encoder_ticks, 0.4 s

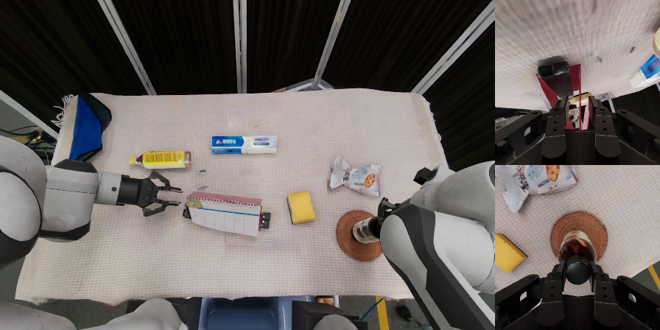R joints -5 -36 -13 -167 -10 131 -24, 298 -337 200, 0 1 -100, -51 -86 -1, 27. L joints 15 16 12 -147 -62 109 -45, 353 238 82, 7 -87 -49, 97 -5 22, 26. Camera 164 0 860, 37 4 -93, 8 -100 -1
1989,1633,1898,143,1937,3539,1777,27,2222,2235,2187,373,1341,3289,1534,26

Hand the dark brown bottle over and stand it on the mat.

1988,1642,1893,140,1925,3554,1763,0,2222,2259,2181,390,1328,3288,1547,26
